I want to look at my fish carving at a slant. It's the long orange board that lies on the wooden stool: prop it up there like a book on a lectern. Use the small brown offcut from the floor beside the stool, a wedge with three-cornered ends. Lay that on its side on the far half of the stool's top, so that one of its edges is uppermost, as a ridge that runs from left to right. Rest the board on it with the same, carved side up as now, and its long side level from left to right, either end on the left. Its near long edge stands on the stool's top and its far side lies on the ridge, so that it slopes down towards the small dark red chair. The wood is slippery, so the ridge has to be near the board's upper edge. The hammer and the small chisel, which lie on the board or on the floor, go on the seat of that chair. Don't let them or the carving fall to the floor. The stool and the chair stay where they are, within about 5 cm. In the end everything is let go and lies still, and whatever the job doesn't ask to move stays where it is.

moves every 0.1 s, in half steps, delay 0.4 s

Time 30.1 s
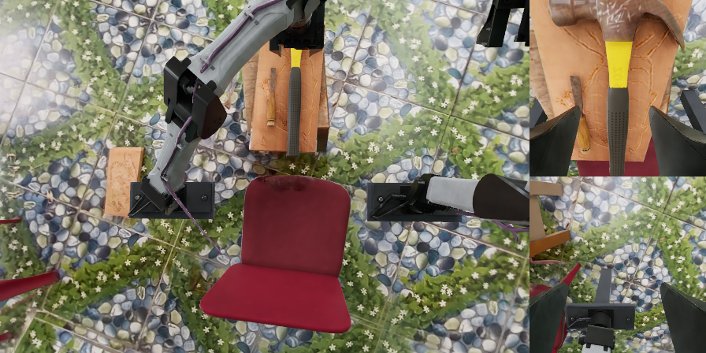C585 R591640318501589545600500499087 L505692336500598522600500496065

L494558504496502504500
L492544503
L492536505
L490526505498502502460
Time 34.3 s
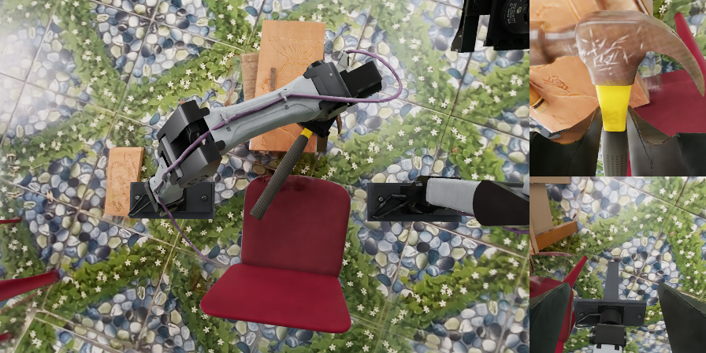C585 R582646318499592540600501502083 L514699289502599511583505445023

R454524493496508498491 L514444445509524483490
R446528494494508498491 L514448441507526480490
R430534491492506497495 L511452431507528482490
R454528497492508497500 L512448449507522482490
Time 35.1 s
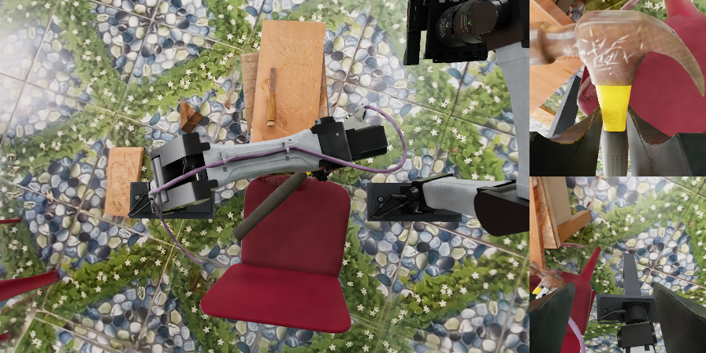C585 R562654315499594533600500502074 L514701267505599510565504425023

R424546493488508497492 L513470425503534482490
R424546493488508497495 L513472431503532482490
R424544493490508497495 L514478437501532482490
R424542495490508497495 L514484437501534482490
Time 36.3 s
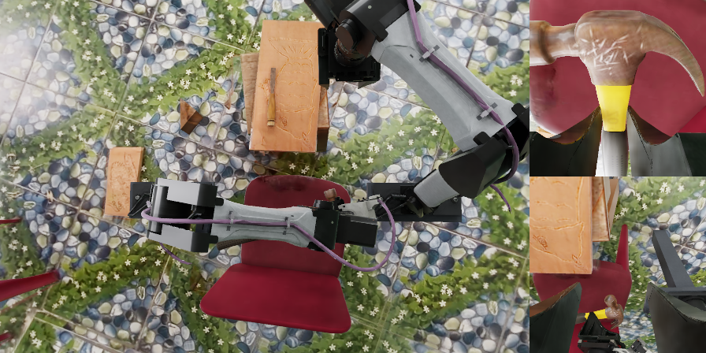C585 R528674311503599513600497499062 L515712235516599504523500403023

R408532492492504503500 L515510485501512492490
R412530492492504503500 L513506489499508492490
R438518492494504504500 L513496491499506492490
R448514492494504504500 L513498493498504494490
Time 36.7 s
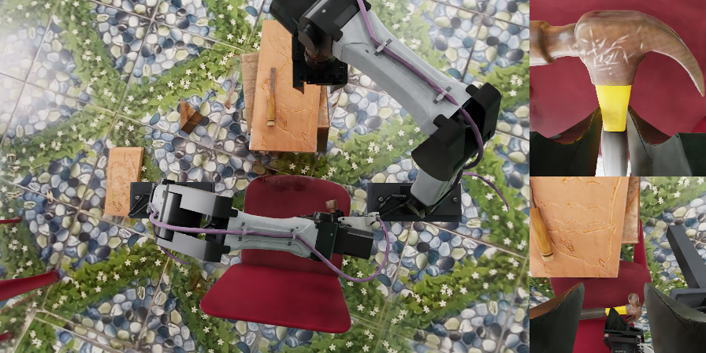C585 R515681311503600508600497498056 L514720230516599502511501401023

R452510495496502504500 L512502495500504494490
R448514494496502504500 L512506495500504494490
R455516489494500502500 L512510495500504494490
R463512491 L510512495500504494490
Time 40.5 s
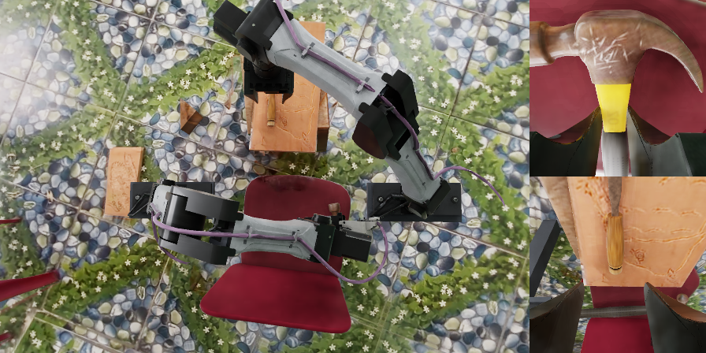C585 R490692309500600499600500496056 L516723229520598502508500400023

R511544489 L500498498500502500506
R511530493 L500498500500502500513
R511524493 L500498500502502500510
R509516493498500498460 L498488500502502500505
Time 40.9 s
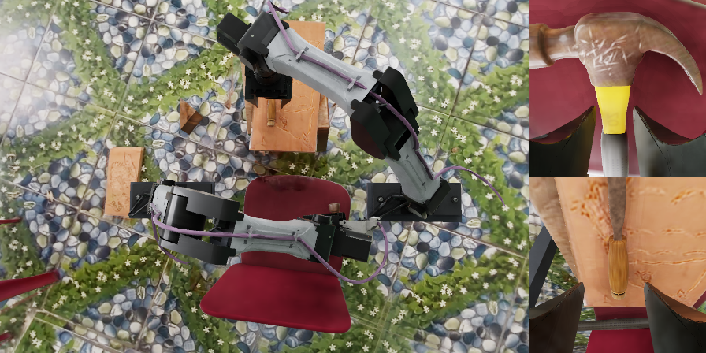C585 R489701309500600499600500494056 L516723229520598502508500400035

R509510493498500498460 L496476500
R508508495498500498462 L490456501500500500500
R508508495498500498479 L488436501498498498500
R508508495498500498480 L482416505494490494495
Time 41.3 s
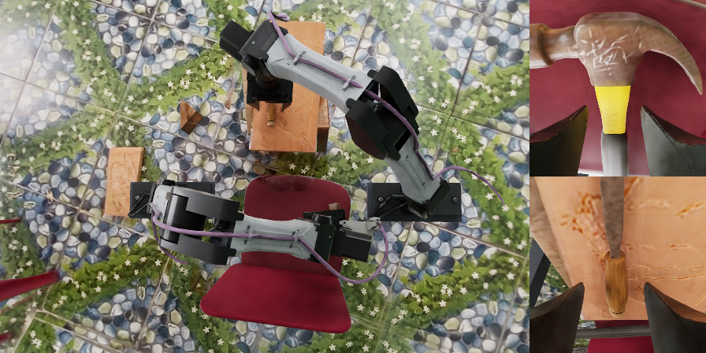C585 R489707308500600499600500493047 L516723229520598502508500400050

R508508495498500498480 L475406510493480487495
R508508495 L457418519491470489490
R508508495 L440436530490460495493
R509508493 L450456527492466497500
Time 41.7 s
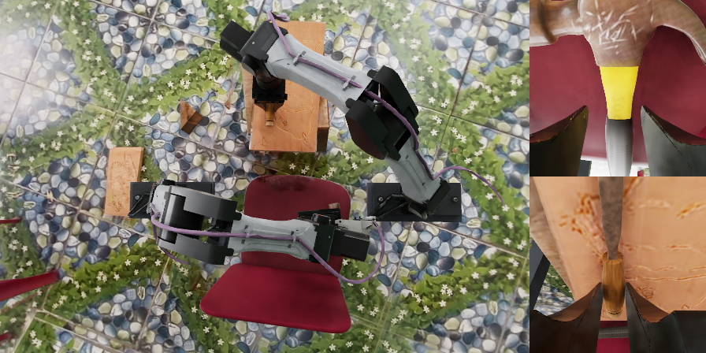C585 R489707308500600498600500493021 L512720230514599503508502400049

R509498493 L448462527490464497492
R511490493 L442460528488460495492
R509488493 L450462525490464495495
R515472487 L452462527490460495494
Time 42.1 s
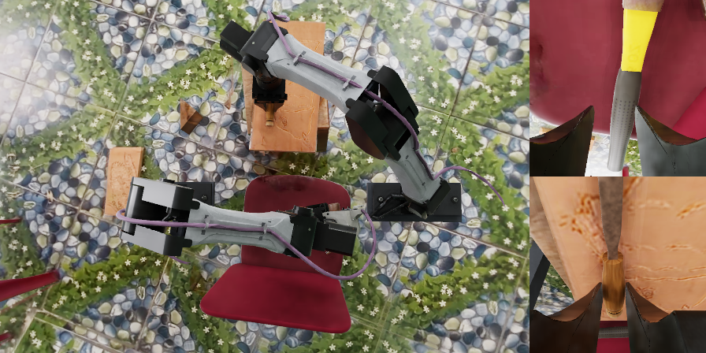C585 R489707308500600498600500493021 L504710233517599502520498402039

R523454482 L446464530490458495495
R517454485 L454472527492466497500
R528438478504498504490 L460470527492464495500
R540428469506498506490 L458472531492460495500
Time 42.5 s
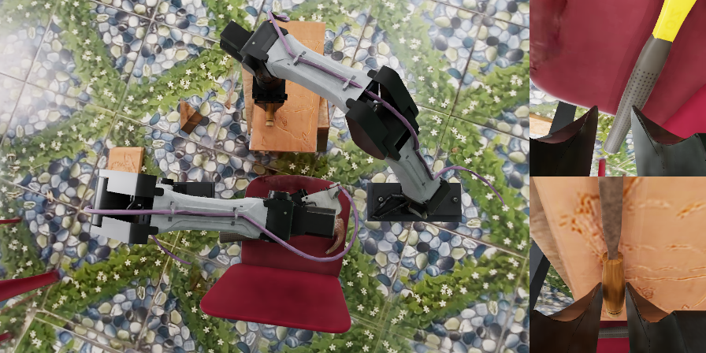C585 R490707308501600498600499493021 L495707237517599501537495407030

R536432470506496506490 L460476527494466496500
R542438469506494506490 L466476526494466496494
R555452462504490504490 L466478528494466496494
R563458456504488502490 L462480531494464498500
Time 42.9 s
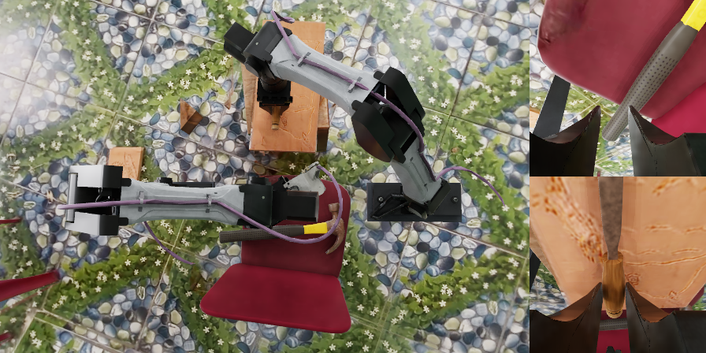C585 R494704305504600496600496493021 L488704242517599500553491416026

R565460456506484504490 L462478531496466496500
R567464456506482506490 L464480530496466496500
R571468455506478506490 L462480531496466496500
R568474451506472506490 L455480537494460498495
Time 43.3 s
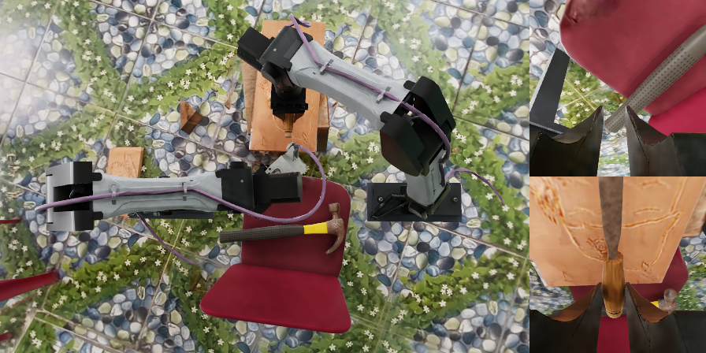C585 R503697298504600495600496494021 L481701248517599501567489427020

R564478446506468506490 L449478541494456498495
R545482461504472504490 L464482528496468496500
R529490460504468504490 L466482534496466496500
R519498455504460504490 L459484543494462496500
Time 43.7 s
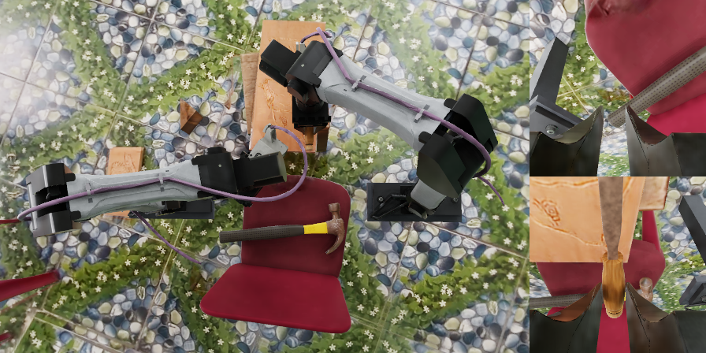C585 R514694290504600496600496501021 L475699253517599502579488440019

R510504445504452504490 L452484559494454498495
R498504446504448504490 L453484565496456496495
R491508449504448504490 L461488570498460496500
R491510451504448504490 L465488574500464494500
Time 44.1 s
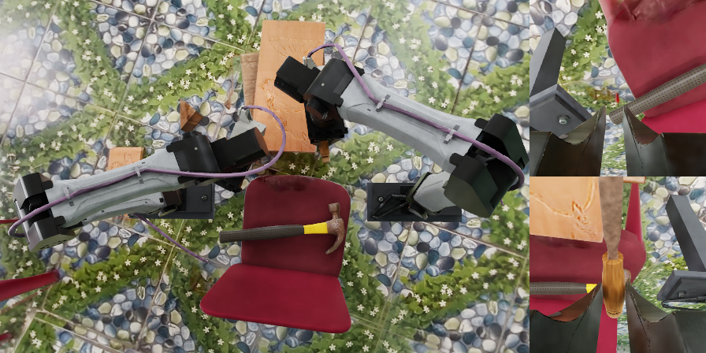C585 R521693282503600496599497515021 L469697260517598503590486459016

R496504466502462504490 L478488553500478496500
R496506468502462504490 L482486557500478494500
R490510463502460504490 L485480571503474492500
R494508468502464502490 L491476568507478492500
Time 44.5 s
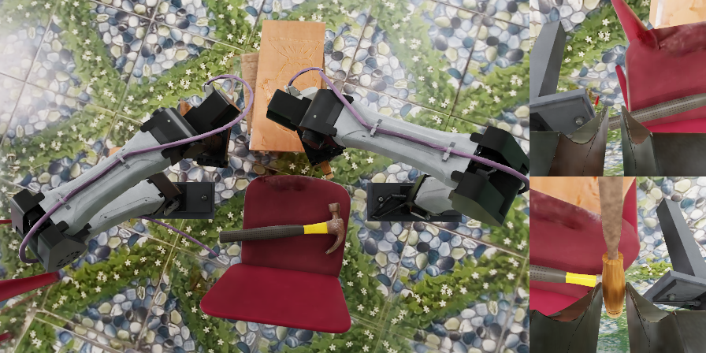C585 R519696272503600497592498539021 L461696272516599505598485488011

R490516467502464502490 L501478574509484493500
R484526467502462500490 L504480582509486493500
R488528469500464498490 L503482578509488493500
R488534471500466498490 L509484579506496494500
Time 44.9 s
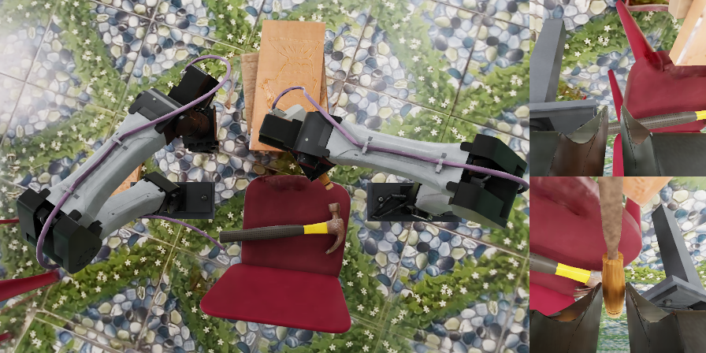C585 R517697265502600498582499557021 L456697280514599504599486506011

R482538471500464498490 L516486587508502495500
R480540469500464498490 L520488594508504495500
R480540469500464498490 L522490592508506495500
R476538472502466500490 L526490592508510495500
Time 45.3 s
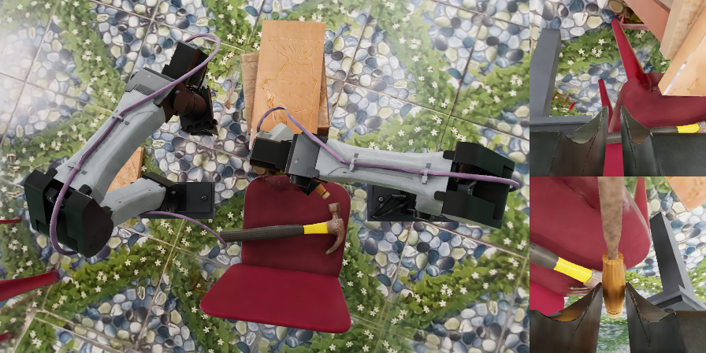C585 R514700260502600499572500569021 L455697290515599506598485515011

R474538472502464500490 L527492596509512493500
R483526483500474500490 L519488569508510495500
R481522489502478502490 L523492570508510495495
R477522490502480504490 L533494576508510495495
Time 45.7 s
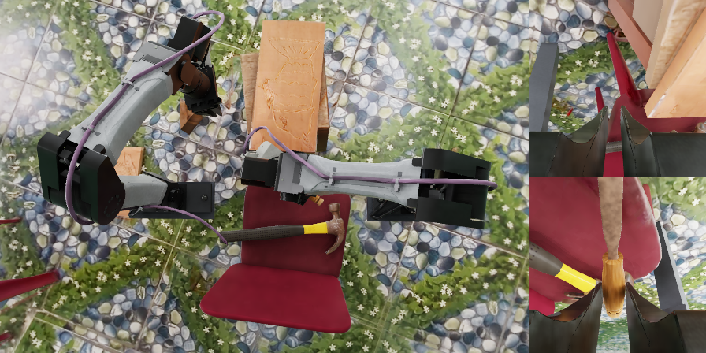C585 R510707254502600499560500580021 L457698302515599506598484515011

R475528484502476502490 L540500589508512495500
R479532489502480502490 L544506585508512497500
R476532494502484504490 L550506584508512495500
R482522499502488504490 L542500565508510497500
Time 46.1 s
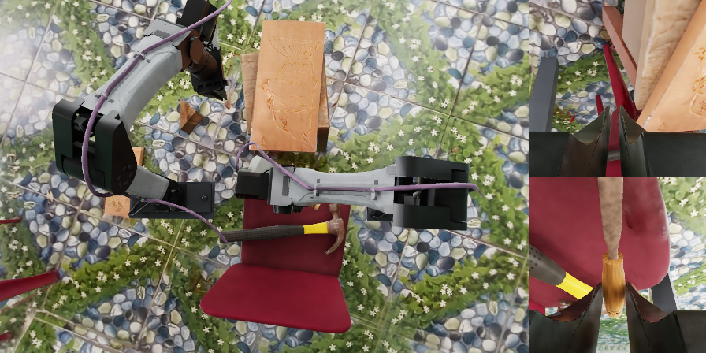C585 R507714250503600499548499588021 L461701315517598505598483510005

R490522501502490502490 L538496553508510497496
R492524501502492502490 L539494547506508496500
R498524504 L530490536506506496500
R506522504 L519488521504504496500
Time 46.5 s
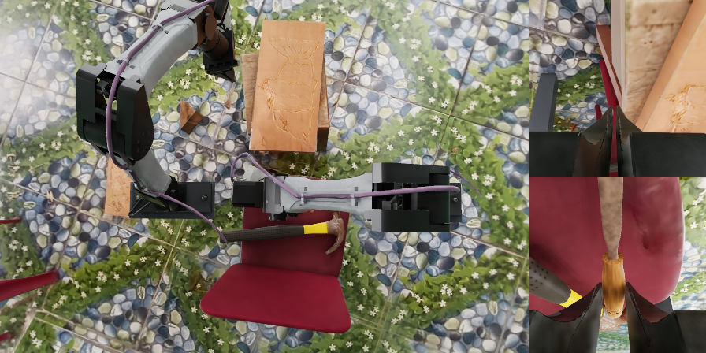C585 R505720247503600499541499591021 L467705327517598505598482506002

R508514503 L513484511504504496500
R508510503 L511482513506504496500
R508510503500496498514 L511482513506504496500
R508510503 L511482513506504496500
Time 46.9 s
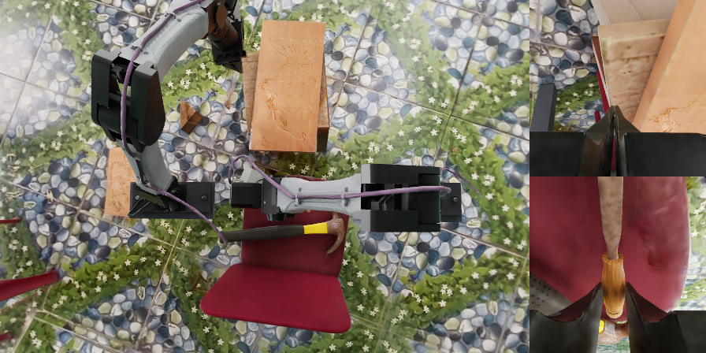C585 R503724247502600499540500592021 L471707332518598506598482503000

R508510503 L511482513506504496500
R508506503500496498489 L511482513506504496500
R506506502502496498488 L511482513504502496500
R506504502500496498493 L511484511
